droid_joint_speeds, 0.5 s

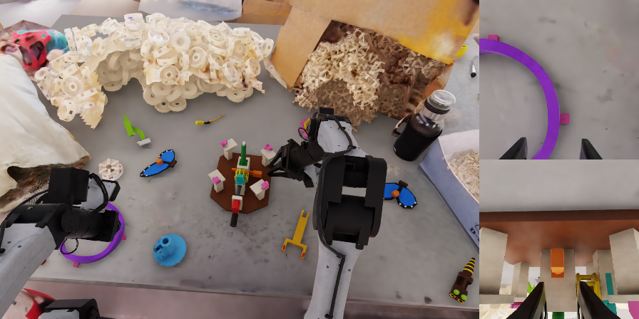R joints -1 131 104 -61 -42 92, 450 -129 69, 5 67 -74, -100 6 -1, 24. L joints 8 58 36 -44 3 9, 225 255 89, 40 1 -92, -1 -100 -2, 37. Camera -48 -95 761, 60 7 -80, 12 -99 0

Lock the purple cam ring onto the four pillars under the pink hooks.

[0.00, 0.00, 0.00, 0.00, 0.00, -0.01, 0.75, 0.06, 0.01, 0.00, 0.00, 0.00, -0.01, 0.64]
